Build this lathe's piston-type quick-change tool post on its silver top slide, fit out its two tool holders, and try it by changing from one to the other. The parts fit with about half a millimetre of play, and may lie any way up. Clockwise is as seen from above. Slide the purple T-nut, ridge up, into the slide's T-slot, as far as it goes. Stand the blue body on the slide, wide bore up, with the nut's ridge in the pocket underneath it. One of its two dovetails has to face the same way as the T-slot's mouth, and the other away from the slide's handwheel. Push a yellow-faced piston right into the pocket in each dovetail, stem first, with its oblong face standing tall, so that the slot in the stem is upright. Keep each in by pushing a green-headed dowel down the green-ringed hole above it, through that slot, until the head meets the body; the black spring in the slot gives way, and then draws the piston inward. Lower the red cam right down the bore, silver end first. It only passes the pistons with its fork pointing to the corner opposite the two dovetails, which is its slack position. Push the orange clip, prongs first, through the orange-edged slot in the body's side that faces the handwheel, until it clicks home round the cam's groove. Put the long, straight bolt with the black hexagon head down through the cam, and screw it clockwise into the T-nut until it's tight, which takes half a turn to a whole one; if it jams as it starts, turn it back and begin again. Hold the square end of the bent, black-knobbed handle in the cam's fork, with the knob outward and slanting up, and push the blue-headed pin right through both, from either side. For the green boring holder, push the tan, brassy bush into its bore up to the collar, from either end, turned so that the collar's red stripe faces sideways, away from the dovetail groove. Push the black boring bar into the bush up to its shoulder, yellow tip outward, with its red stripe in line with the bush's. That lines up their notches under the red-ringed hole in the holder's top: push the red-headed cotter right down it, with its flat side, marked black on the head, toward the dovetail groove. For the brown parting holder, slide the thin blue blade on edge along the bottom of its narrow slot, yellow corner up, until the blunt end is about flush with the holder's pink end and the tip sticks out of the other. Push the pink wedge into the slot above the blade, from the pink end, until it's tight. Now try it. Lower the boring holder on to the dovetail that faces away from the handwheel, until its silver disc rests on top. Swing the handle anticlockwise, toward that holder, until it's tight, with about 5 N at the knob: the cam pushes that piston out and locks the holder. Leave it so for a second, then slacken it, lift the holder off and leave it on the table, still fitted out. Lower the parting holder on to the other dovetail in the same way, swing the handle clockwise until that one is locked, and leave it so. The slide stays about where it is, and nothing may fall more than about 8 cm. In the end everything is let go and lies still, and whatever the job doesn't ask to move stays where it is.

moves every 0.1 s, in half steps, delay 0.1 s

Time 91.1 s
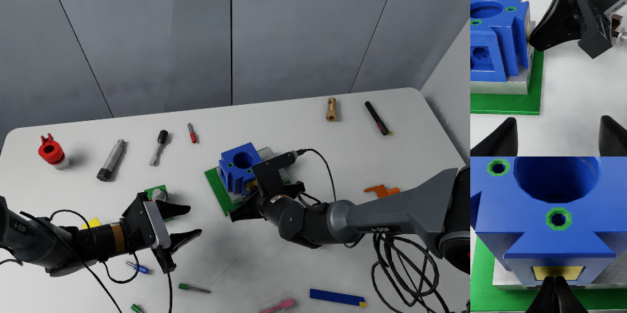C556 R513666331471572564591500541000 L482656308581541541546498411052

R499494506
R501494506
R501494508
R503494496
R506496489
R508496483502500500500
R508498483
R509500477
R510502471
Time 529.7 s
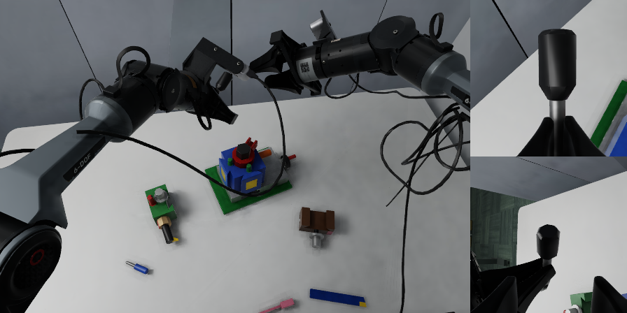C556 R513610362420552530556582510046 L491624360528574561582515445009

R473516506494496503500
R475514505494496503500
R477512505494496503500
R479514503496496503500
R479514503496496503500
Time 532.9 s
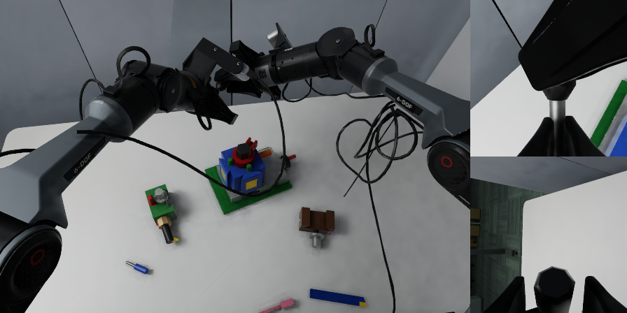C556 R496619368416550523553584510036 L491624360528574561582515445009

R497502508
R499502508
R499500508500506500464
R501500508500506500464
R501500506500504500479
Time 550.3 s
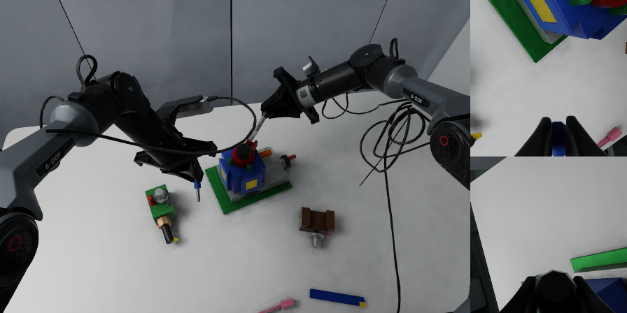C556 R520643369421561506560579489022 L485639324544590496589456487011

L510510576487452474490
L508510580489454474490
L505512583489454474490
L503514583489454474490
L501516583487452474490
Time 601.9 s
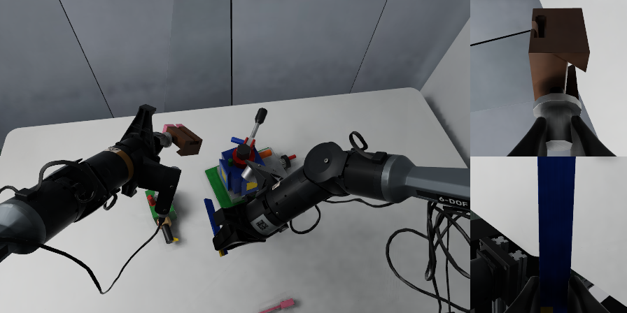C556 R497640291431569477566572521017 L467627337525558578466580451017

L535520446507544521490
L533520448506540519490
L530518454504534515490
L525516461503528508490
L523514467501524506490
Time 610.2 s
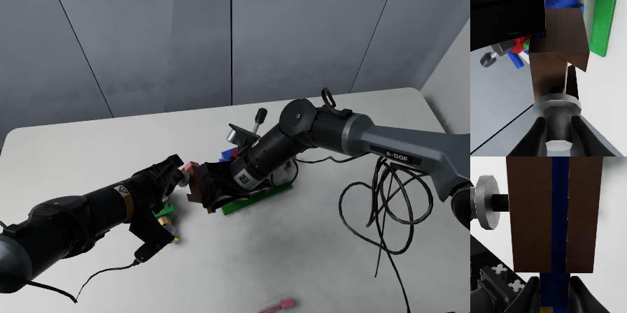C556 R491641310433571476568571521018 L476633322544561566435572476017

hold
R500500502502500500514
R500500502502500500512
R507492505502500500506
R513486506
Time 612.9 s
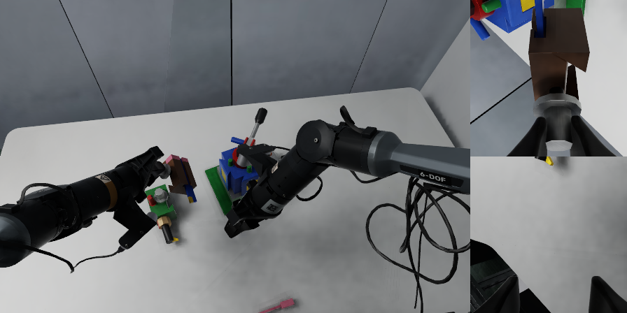C556 R505646300448582477561554558044 L465638329540562568434571474017

R531540462533460492500 L503494506
R533538464531460494500 L501494504
R533538464531458494500 L500496502
R535536464531458496500
R535536464529456496500
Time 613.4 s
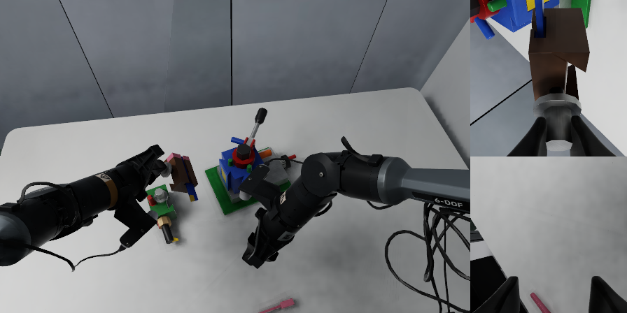C556 R512653291458589480543539581044 L466638329541561568435572474017

R537534467529456496500
R538534469529456496500
R538532469529456496500
R538530469527456495500
R540530471527454495500
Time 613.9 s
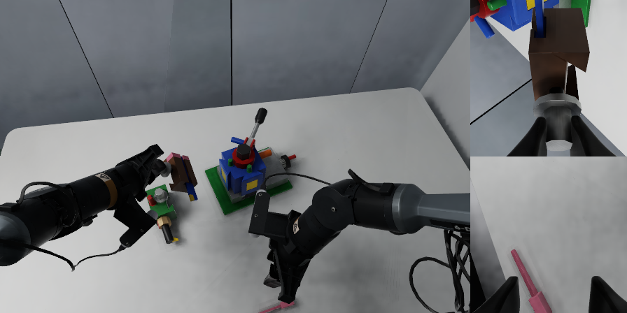C556 R520659284467593484518523596044 L466638329540561568435572474017

R540528473525454497500
R526520483518468498500
R522518485516472498500
R522516485516472498500
R524518485514472498500
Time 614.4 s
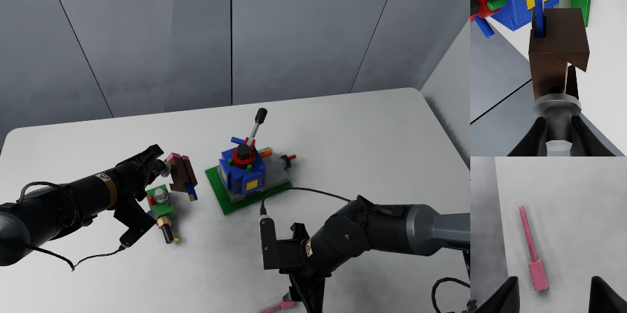C556 R527663279473595488494511599044 L466638329540561568435572474017

R517514490512478500500
R513512492510482501500
R511510493510484501500
R511510491510482501500
R513510492510482499500
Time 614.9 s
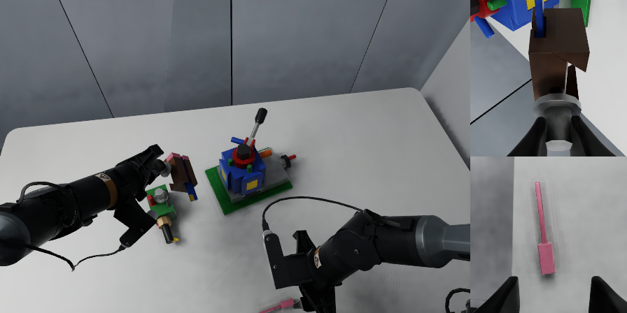C556 R531665276475596490481506598044 L466638329540561568435572474017

R513510492508482499500
R513512492508484499500
R509510495506488501500
R504506499506492501500
R500504500504494503500
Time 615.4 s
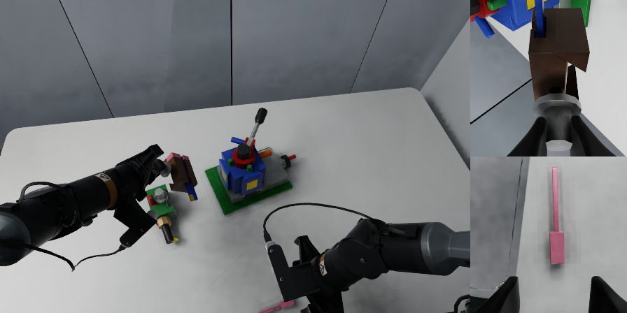C556 R534666275477597491473503596044 L466638329540561568435572474017

hold
hold
hold
hold
hold
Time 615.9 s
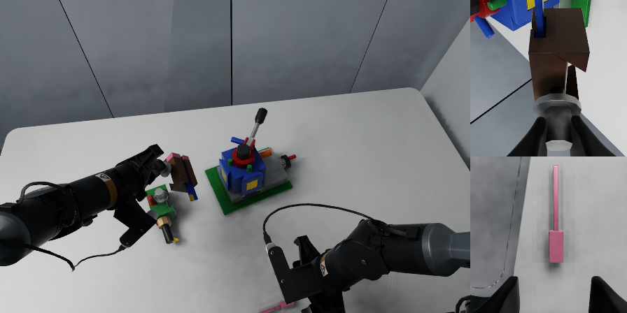C556 R534667275477597492470501595044 L466638329540561568436572474017

hold
hold
hold
hold
R494520499500500498491
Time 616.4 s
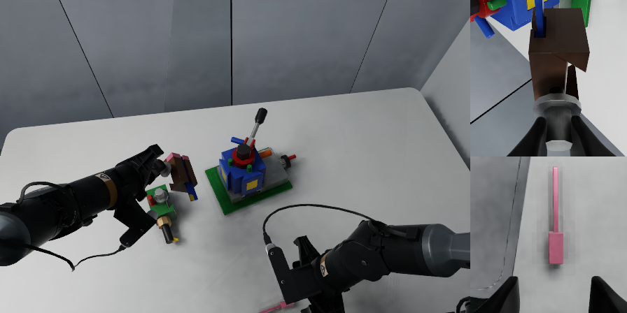C556 R534667275476597492470501595044 L466638329540561568436572474017

R490536499500500498491
R490546499500500498495
R492544499
R494536499500500500489
R494530497500500500489
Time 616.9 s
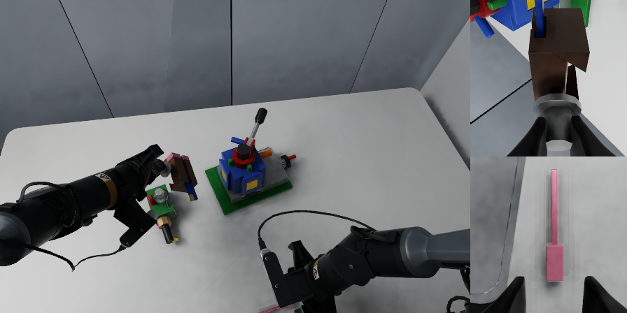C556 R532673275476597492470500595033 L466638329540561568436572474017

R496526497500500500495
R498522498
R498522498
R498522498
R500518498
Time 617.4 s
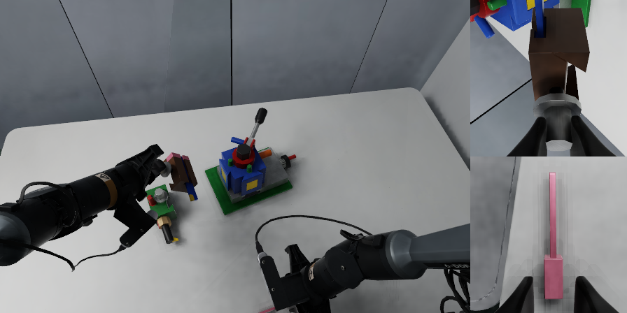C556 R530677275475597493470499595025 L466638329540561568436572474017

R502514498
R503512496
R503510496
R503508496
R504506499499500496475
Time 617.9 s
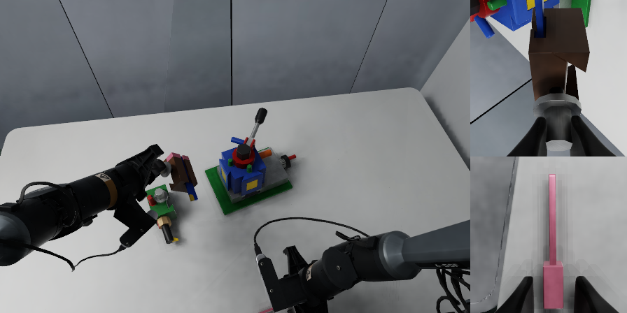C556 R530679275475596493470499595025 L466638329540561568436572474017

R504506499499498496475
R504506499498500498488
R504506499498498498490
R502506498498498498490
R503506496498500498490
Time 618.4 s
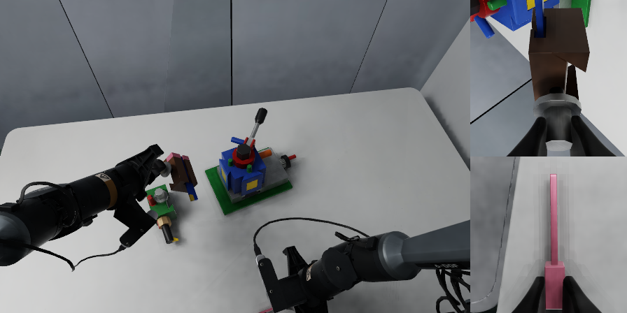C556 R530679275475597493470499595011 L466638329540561568436572474017

R502506498
R502506498
R504506499
R502506498
R502506498
R503506496
R503504496
R502506498
R504506499
R504506499
R504506499
R502506498
R502506498
R503496496
R502488498
R502466498
R500446500
R498452500
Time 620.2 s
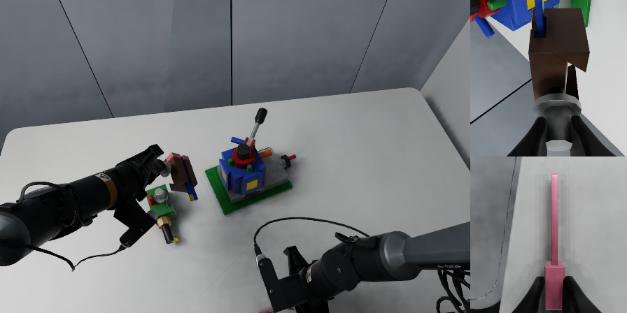C556 R530677274477597493470500595011 L466638330540561568436572474017

R496468501
R496482501
R494486501
R494486503
R492486503
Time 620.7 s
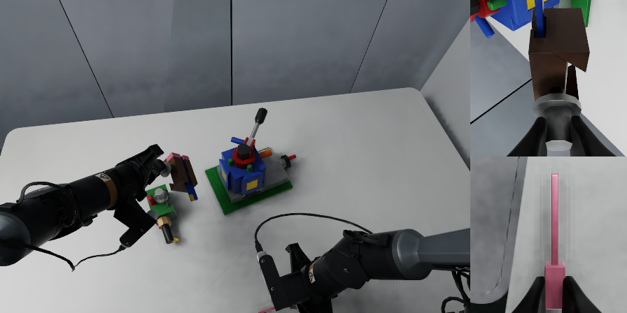C556 R531673274477597492470501595011 L466638330540561568436572474017

R494490501
R496494501
hold
hold
hold
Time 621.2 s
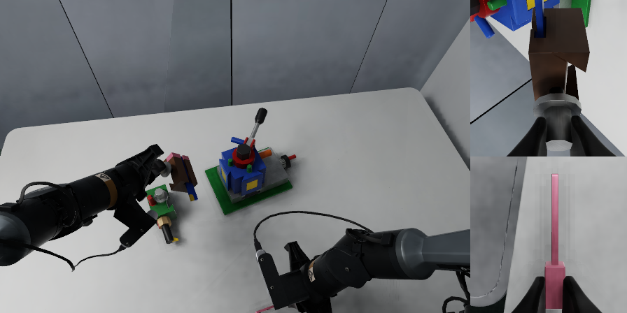C556 R530672274476597493470500595011 L466638330540561568436572474017

hold
R487482520507494505490 L514508488498502512490
R474466543515486510490 L526514473497502524490
R471460553517484512490 L527518465496502528490
R469466565520482513490 L520524458496504534490
R468474572525480511490 L512528453497506540490
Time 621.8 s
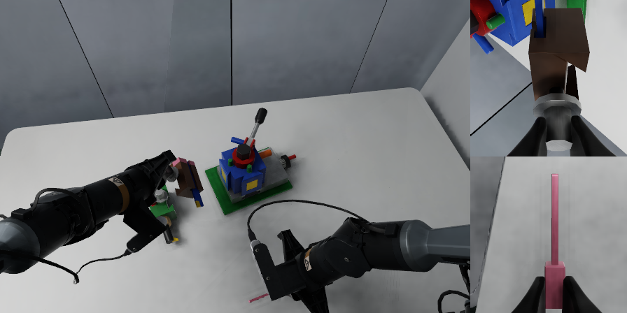C556 R526667280471596497465492593011 L470638326536565567429566475017

R473480565523482509490 L507524459497506536490
R475484569523480507490 L500524454497508538490
R474488577527480508490 L497522449496510542490
R476492572526482505490 L494520455497510538490
R476488575527482506490 L492522455497512538490
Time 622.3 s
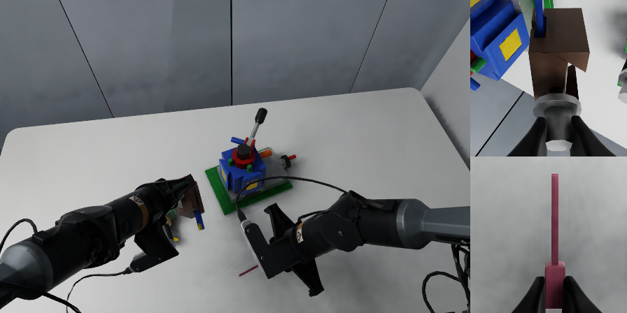C556 R520662293465593507454476585011 L473641318524572565415548478017

R475486581529482506490 L492522455497514538490
R478486572527484506490 L495518461500514534490
R468482570529482506490 L497518465501522538490
R459478569531480506490 L499520466503526539490
R464482558526484505490 L497516473502524533490
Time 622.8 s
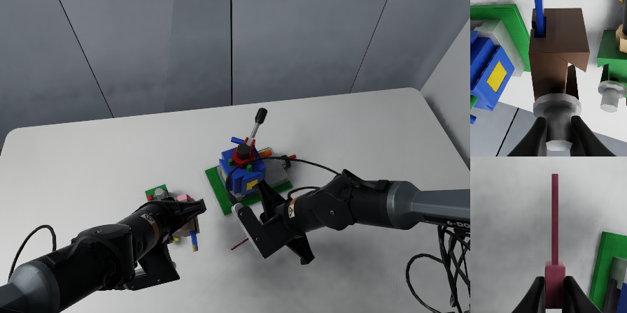C556 R515658307460590518445460574011 L474644310516577562406531486017

R473492533516490502490 L497516475503526535490
R481502510508496501490 L501516476505532539490
R488506502 L506518473507538541490
R492506501 L505518474508540543490
R494504503 L505520474508540543490
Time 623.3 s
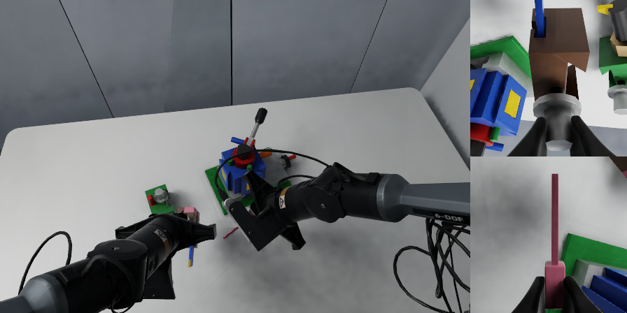C556 R511656311457587523441454566011 L478645305515578561401514506017

R493504505 L507520477510542544490
R493504505 L507518477510542544490
R493504505 L507518479512542544490
R496504503 L507516479512542544490
R496502501 L507514481514542544490
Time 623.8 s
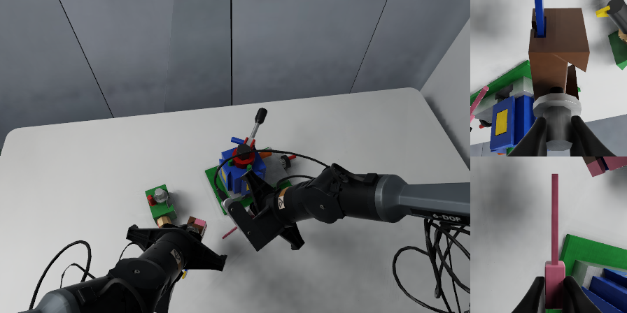C556 R511657312457587524442453566011 L483647300515577561406493533017

L507510481517542543490
L506510483517542543490
L506508485517540541490
L504506486517536537490
L501506490516532532490
